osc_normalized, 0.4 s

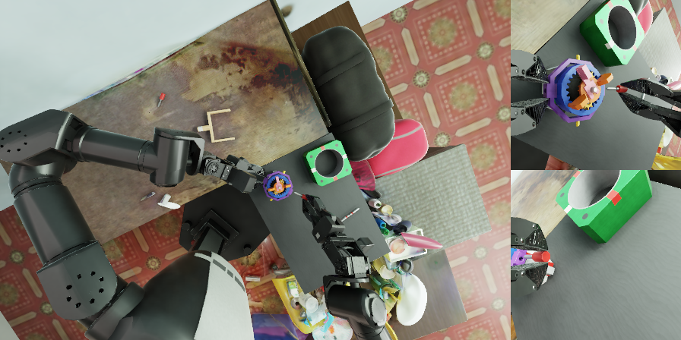R 401 -82 89, 18 54 -82, -89 -27 -37, 13. L 349 82 88, 20 -68 -71, -95 -30 1, 20. Camera 416 173 819, -8 -7 -99, 66 -75 0

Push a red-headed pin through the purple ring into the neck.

[0.000, 0.000, 0.000, 0.000, 0.000, 0.000, 1.00, 0.014, 0.006, -0.001, -0.014, -0.026, -0.013, 1.00]
